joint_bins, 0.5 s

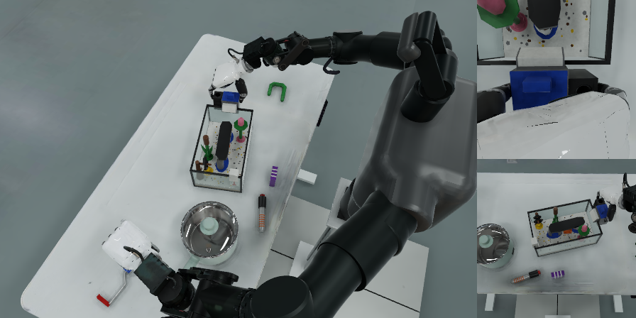R joints 52 -18 45 75 -109 42 -29, 499 -147 122, -5 21 -98, 96 27 1, 87, tips -28 76 190, -30 188 206, -32 117 142, -51 122 141, -69 129 139. L joints -90 66 37 -73 62 15 -21, 473 389 201, 26 -34 -90, 92 -19 34, 46, tips 11 91 200, 12 166 210, 20 115 147, 38 118 146, 56 125 146. Camera 148 525 1002, 21 -46 -86, -91 -41 0

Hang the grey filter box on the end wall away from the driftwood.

130 126 120 126 132 122 127 101 128 128 128 128 128 128 128 128 128 128 128 128 128 128 128 128 128 128 128 128 128 128 120 128 128 128 128 128 128 128 128 128 128 128 128 128 128 128
